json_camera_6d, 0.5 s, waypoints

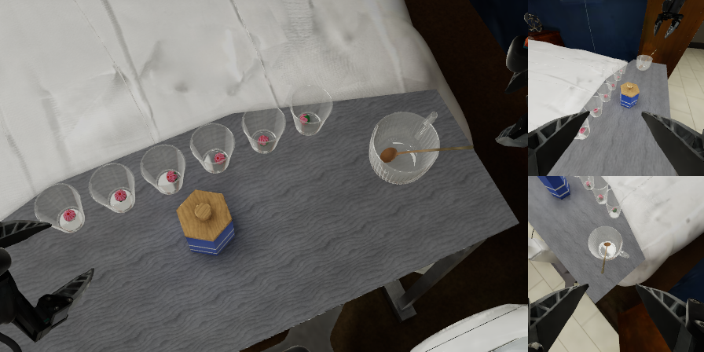R 335 -83 873, -28 30 91, 30 -88 38, 81. L -248 96 790, 57 -33 75, 72 65 -25, 81. Camera 967, 0 -37 -93
{"right": {"position": [0.335, -0.083, 0.873], "rotation": [-0.912, -0.377, -0.162, 0.296, -0.878, 0.377], "gripper": 0.081}, "left": {"position": [-0.248, 0.096, 0.790], "rotation": [0.406, -0.683, -0.607, 0.717, 0.650, -0.251], "gripper": 0.081}}

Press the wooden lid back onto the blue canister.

{"done": true}
